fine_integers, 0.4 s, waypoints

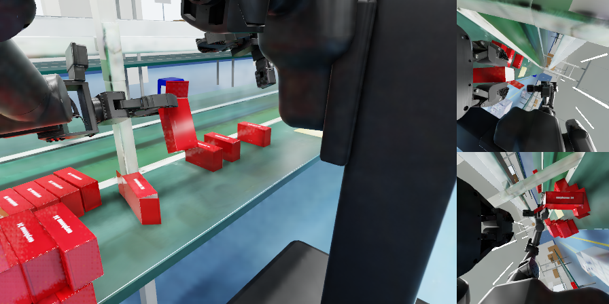R 221 81 354, 5 100 -1, -92 5 40, 0. L 268 161 214, -9 -99 -10, -92 5 39, 40. Camera -286 584 375, 60 -70 -38, -76 -65 1
22115,8109,35434,-9446,15230,14661,0,26836,16070,21420,13996,-10181,8018,3998

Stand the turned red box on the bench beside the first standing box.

22431,8293,32845,-9339,15106,14684,4081,26885,16097,21440,13979,-10176,8025,0
